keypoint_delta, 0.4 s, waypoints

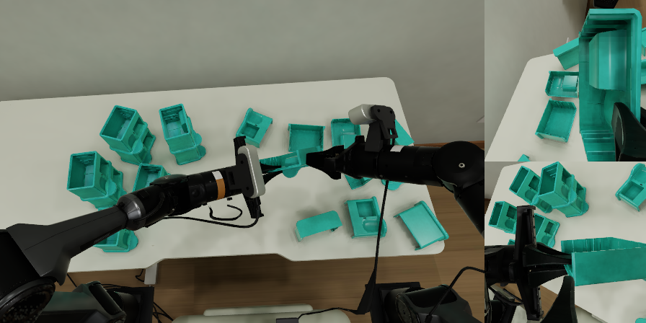R 135 520 237, -69 62 37, 72 59 35, 73. L 44 585 235, 86 38 35, 21 37 -91, 2. Camera 852, -4 91 40, 100 4 0

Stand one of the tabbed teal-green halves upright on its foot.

R533566494525536519515538395 L515531494440563527428580515
